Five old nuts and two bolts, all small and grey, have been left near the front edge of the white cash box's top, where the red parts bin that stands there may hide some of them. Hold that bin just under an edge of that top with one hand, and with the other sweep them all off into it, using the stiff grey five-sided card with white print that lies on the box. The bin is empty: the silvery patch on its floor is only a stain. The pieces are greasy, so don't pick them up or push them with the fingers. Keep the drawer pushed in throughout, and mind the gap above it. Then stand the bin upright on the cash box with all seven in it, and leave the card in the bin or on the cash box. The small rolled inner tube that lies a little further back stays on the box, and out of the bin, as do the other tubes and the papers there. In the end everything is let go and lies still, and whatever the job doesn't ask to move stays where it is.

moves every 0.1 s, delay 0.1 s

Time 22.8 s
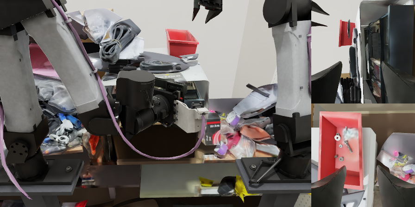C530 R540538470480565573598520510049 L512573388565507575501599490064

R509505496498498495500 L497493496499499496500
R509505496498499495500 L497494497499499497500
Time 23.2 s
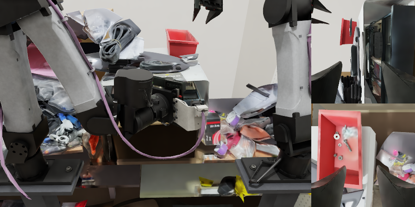C530 R540539470479566572598519510049 L511571387565506576504599489064

R506501498500499497500
R504500499
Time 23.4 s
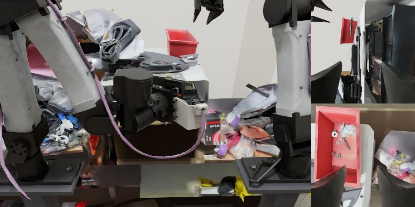C530 R541540469480567572598517511049 L511571387564505576505599489064

R502501499
hold
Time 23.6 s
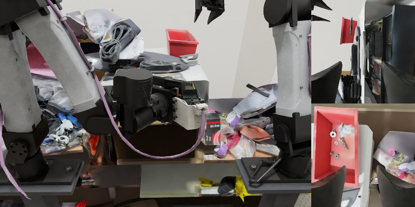C530 R542539469480567572598516512049 L511571387564505576505599489064

hold
R500502499
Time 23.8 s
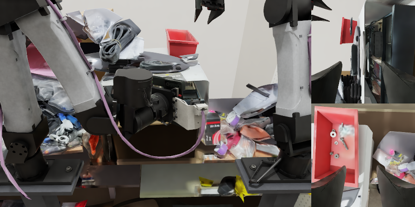C530 R542539469480566572598516512049 L511571387564505576505599489064

R500502499
hold
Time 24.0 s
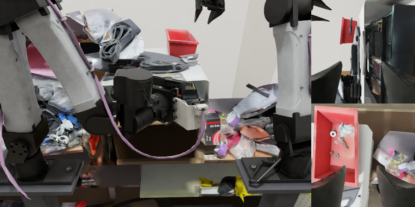C530 R542539469480567572598516512049 L511571387564506576505599489064

hold
hold
